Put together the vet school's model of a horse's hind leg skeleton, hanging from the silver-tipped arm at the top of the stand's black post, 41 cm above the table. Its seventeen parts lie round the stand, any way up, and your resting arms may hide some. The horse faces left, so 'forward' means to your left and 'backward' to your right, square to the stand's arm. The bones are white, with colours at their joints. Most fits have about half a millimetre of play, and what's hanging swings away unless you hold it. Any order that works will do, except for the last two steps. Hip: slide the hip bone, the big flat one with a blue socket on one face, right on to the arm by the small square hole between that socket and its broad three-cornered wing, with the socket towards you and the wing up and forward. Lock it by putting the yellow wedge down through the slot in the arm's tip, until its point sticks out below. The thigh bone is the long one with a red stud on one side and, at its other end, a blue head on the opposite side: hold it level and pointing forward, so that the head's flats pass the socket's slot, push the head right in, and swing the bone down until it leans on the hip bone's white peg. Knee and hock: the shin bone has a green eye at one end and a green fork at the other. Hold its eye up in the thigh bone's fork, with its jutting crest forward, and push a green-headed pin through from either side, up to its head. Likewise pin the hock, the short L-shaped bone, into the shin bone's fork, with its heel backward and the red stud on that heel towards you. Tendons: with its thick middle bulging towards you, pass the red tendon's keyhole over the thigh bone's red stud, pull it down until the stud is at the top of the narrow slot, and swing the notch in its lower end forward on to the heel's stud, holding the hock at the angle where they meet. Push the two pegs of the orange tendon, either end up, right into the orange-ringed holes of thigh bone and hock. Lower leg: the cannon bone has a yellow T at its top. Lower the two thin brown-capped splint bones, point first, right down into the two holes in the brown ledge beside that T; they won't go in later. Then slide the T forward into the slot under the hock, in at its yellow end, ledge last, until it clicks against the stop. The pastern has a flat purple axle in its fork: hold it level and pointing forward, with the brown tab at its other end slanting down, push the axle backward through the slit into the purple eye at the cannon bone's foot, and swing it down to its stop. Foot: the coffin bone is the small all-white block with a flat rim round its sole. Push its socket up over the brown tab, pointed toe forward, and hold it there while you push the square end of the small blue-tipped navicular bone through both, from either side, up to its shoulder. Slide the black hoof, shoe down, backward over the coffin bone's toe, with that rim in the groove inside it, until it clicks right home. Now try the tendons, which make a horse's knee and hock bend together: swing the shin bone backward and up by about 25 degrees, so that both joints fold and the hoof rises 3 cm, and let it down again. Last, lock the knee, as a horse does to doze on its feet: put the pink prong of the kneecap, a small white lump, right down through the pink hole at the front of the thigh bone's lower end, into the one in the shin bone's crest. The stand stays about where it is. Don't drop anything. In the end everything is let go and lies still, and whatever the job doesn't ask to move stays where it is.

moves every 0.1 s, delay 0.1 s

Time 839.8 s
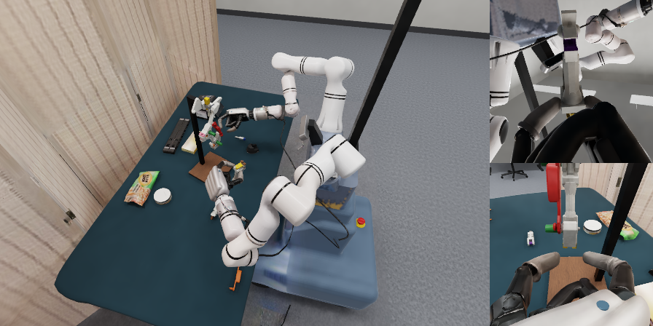C550 R476709476443533425420496560028e544658527 L492681395571497571430484569024e520629334

L504522513501499497490
L503528515501498498490
L504533518501498497490
L502522513
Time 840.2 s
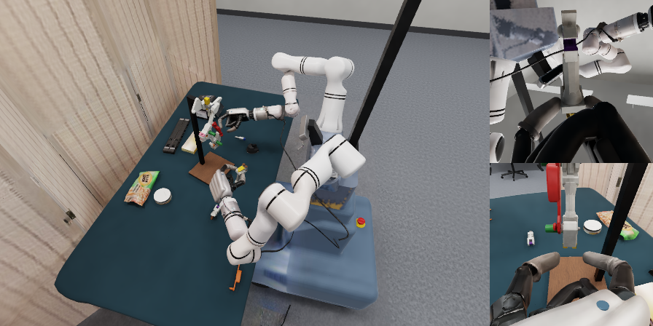C550 R476709476443533425420496560028e544658527 L494692401569494572428485568024e518636334

L500522513501499498490
L498527515501498499490
L499533518501498498490
L499522513
